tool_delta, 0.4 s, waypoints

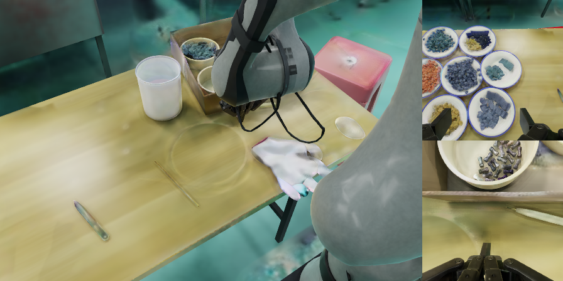R 80 663 641, -7 98 16, 92 1 39, 0. L -516 298 136, -25 87 42, 85 -1 53, 88. Camera 702, 0 76 65, 100 -1 0

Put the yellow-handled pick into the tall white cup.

R507498508499500501501
